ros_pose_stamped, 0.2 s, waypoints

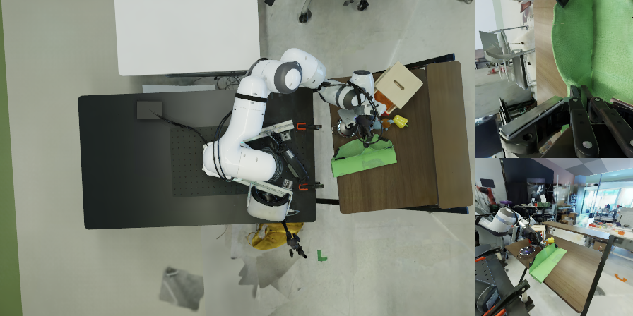R 564 71 72, 20 -84 -50, -9 49 -87, 9. Camera -6 54 1994, 0 -2 -100, 100 1 0
pose: {position: {x: 0.5640, y: 0.0706, z: 0.0717}, orientation: {x: -0.089, y: 0.860, z: -0.498, w: 0.067}}
gripper: {position: 0.0086}

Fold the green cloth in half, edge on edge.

pose: {position: {x: 0.5618, y: 0.0753, z: 0.0685}, orientation: {x: -0.089, y: 0.861, z: -0.497, w: 0.067}}
gripper: {position: 0.0000}
